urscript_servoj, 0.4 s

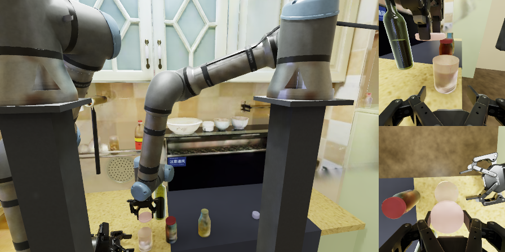R joints -28 -199 -58 -13 90 -118, 393 143 145, -1 0 -100, 2 100 0, 69. L joints -37 -231 -44 -57 42 158, 343 205 46, 23 -92 -32, -97 -25 0, 87. Camera -435 53 815, 96 -16 -23, -16 -99 0
servoj([-0.4944, -3.4756, -1.0192, -0.2186, 1.5732, -2.0592]) # right
rq_move(54) # right
servoj([-0.6482, -4.0258, -0.7614, -0.9986, 0.7308, 2.7510]) # left
rq_move(3) # left

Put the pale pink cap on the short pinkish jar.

servoj([-0.4359, -3.5710, -0.9448, -0.1981, 1.5734, -2.0007]) # right
rq_move(171) # right
rq_move(1) # left
